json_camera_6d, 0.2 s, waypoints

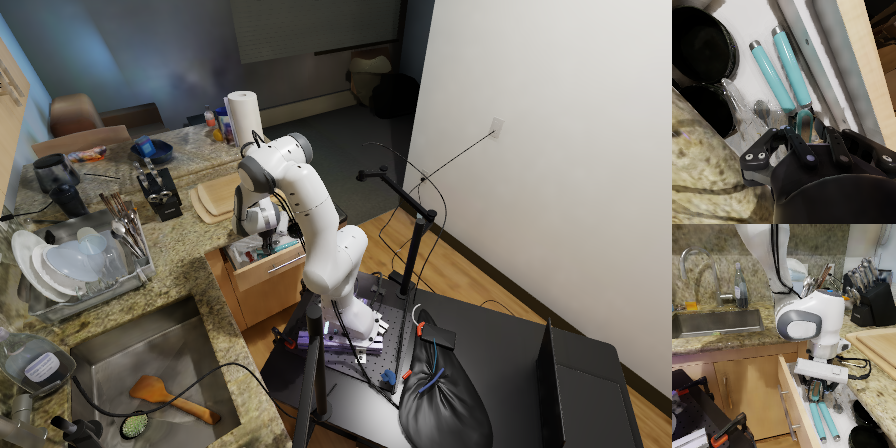R -307 123 1459, 0 75 66, 2 66 -75, 44. Camera 1134, 0 -74 -67
{"arm": {"position": [-0.307, 0.123, 1.459], "rotation": [1.000, -0.011, 0.011, 0.015, 0.662, -0.749], "gripper": 0.044}}

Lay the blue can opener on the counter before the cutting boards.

{"arm": {"position": [-0.309, 0.123, 1.460], "rotation": [1.000, -0.010, 0.014, 0.017, 0.664, -0.748], "gripper": 0.003}}
